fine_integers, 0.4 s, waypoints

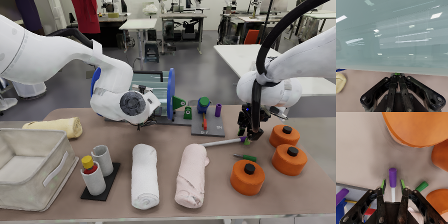R 500 -352 19, -2 12 -99, -99 -16 0, 51. L 592 91 62, 73 8 -68, 1 -99 -11, 0. Camera -94 -39 568, 82 1 -57, 0 -100 -2
50008,-35216,1860,-23365,19803,1415,5140,59167,9138,6180,-27831,604,-12049,0

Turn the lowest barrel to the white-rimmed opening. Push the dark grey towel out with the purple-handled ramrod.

50081,-35071,1846,-23346,19806,1435,33,59180,9151,7281,-27790,626,-12135,0
